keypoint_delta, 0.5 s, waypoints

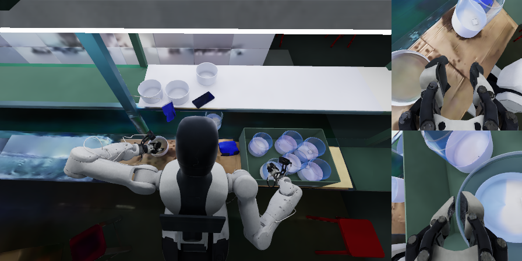R 495 1154 363, -15 56 81, 87 46 -17, 7. L -262 1099 477, 76 56 34, 57 -29 -77, 33. Camera 1356, -1 87 49, 100 1 0

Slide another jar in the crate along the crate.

R514504496506501501494494503 L500500500503499496498502503
